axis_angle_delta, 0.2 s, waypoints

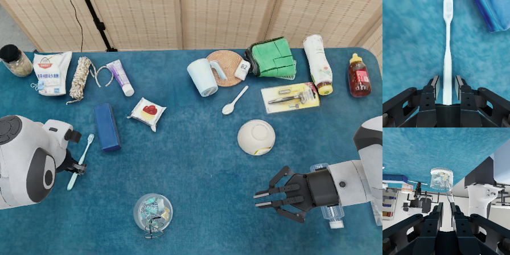R 333 -163 171, -23 88 -41, -96 -28 -8, 12. L 390 372 19, -1 -1 -100, -17 -99 1, 26. Camera 242 -13 828, 36 5 -93, 10 -100 -2

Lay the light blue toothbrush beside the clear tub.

right position: 1.2 -2.9 0.6; rotation: -0.35 0.93 0.05 2.1
left gripper: 2.6
